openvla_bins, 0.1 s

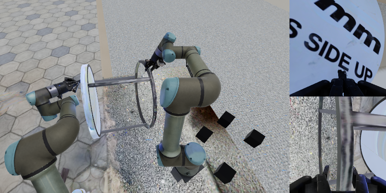R 29 -206 1129, -43 52 73, -87 -4 -49, 43. L -463 -110 1038, 61 -42 68, -66 -73 14, 1. Camera 1321, 0 -63 -77

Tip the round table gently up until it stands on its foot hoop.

129 128 128 128 128 128 121 129 128 128 128 128 128 1
